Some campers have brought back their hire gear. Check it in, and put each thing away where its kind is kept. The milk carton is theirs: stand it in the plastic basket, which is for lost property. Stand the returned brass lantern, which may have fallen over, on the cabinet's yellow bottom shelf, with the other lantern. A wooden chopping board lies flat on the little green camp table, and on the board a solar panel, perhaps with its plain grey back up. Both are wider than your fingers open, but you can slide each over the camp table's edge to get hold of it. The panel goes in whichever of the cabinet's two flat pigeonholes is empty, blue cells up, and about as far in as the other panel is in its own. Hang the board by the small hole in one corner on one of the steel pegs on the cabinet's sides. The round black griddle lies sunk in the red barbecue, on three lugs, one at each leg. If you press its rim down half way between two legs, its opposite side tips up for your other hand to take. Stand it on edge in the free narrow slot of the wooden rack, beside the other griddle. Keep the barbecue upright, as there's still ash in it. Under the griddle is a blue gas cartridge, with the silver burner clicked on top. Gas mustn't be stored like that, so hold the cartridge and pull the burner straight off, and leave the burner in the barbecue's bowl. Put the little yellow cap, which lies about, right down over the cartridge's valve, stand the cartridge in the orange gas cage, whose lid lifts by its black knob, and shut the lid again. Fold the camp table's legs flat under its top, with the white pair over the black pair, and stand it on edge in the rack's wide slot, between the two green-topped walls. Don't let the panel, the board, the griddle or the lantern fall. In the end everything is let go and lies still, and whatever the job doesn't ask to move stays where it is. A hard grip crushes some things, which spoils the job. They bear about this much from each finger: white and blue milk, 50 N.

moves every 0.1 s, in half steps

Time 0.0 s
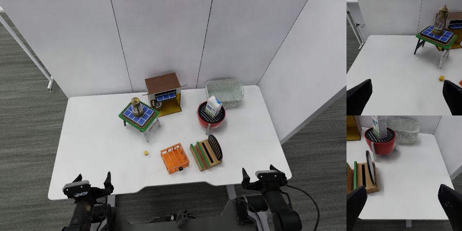C560 R581700305499551586599488508100 L425697297494546588600499508100

R487488524493494500473
R476478550486488497473
R479476546489490497485
R477470554492488498500
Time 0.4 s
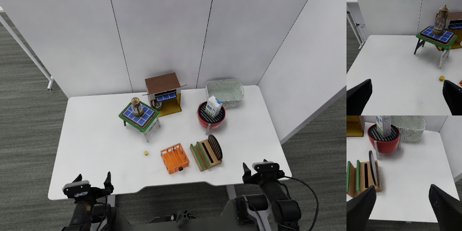C560 R579698311496557582598488513073 L425697297494546588600499508100

R474470565489486497500
R471466579486484497500
R477472558492488498500
R478476560493486500500
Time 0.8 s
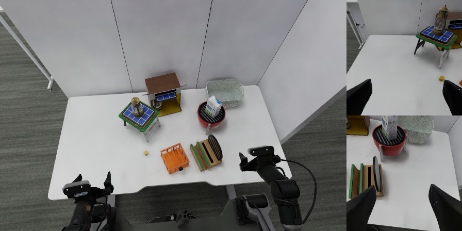C560 R575695321492563577597487521073 L425697297494546588600499508100

R476478568490484499500
R473476582490482499500
R480480564495486499500
R481484565495488499500
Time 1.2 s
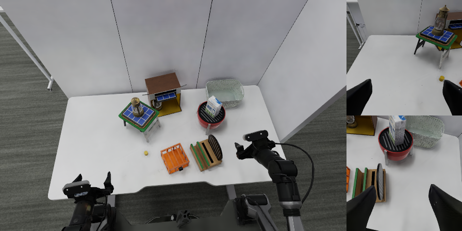C560 R571692331486568572595488530073 L425697297494546588600499508100

R479488574493484500500
R477488586491482501500
R481490565496486500500
R484492566497486502500
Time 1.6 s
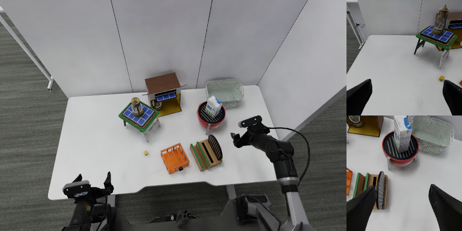C560 R568691343480572566592490539073 L425697297494546588600499508100

R482494574496486500500
R479496588496482500500
R484498566498488501500
R484502566498486501500
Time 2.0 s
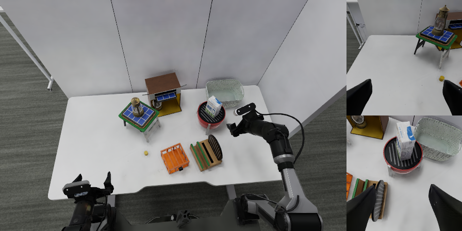C560 R565692354475575561588492546073 L425697297494546588600499508100

R481506572497486502500
R479508585497484502500
R485508563498488504500
R482516563498488504500
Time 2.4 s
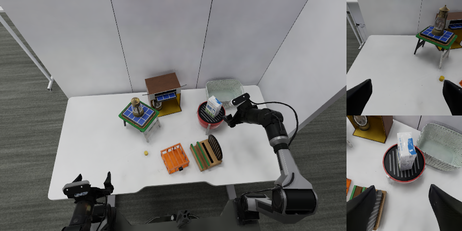C560 R562695365469577556584495553073 L425697297494546588600499508100

R478522567498486504500
R476526573498486504500
R480520559499488503500
R482520548501490502500
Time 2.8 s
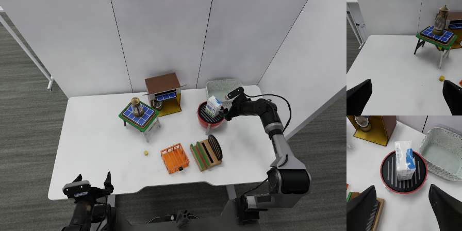C560 R559699375464578552581498559073 L425697297494546588600499508100

R483520541501492502500
R482520536502494503500
R482518532500494504500
R484512528
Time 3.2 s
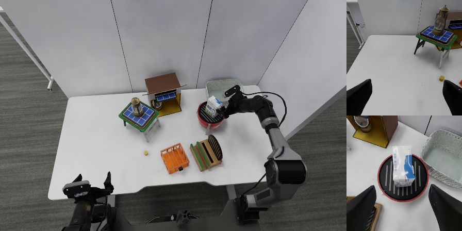C560 R557703380462578550579499562073 L425697297494546588600499508100

R487508524
R489508521
R489508521501496502500
R489508521
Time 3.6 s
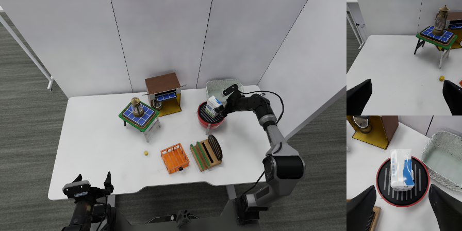C560 R556705382461578550578500562073 L425697297494546588600499508100

R490508518
R491504512
R495500510
R494498509
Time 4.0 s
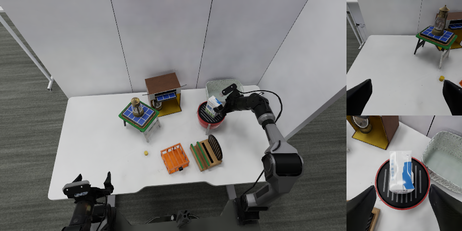C560 R555706384460578549578500563073 L425697297494546588600499508100

R495498508
R495498508
R495498508
R497498507
R498498504
hold
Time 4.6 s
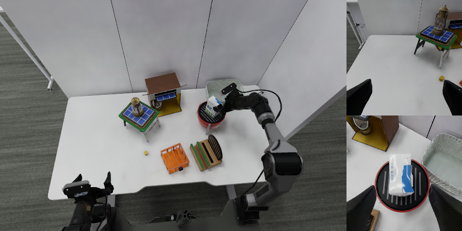C560 R555706384460577549577500563073 L425697297494546588600499508100

hold
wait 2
R492514510
R483522518502498499500
R480526521
